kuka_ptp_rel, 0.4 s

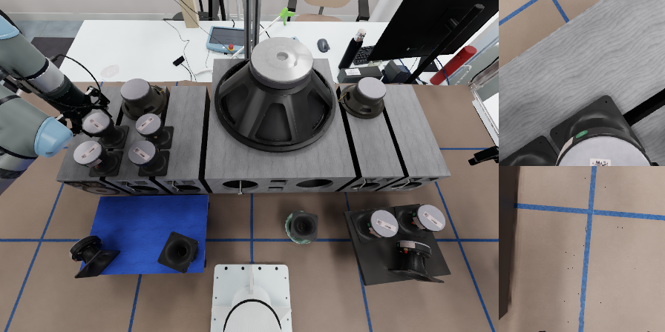R joints 87 -98 99 -86 133 2, 443 -808 186, 0 -3 -100, 7 -100 3, 88. L joints -69 -107 -112 -72 -132 -89, 535 480 279, 1 0 -100, 87 -50 0, 82. Camera 165 11 811, 39 -1 -92, -1 -100 1

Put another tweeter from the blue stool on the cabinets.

R: GRIP(87.6)
L: PTP_REL {A1 -0.03, A2 0.20, A3 -0.03, A4 -0.51, A5 -0.03, A6 -0.26}
L: GRIP(87.6)
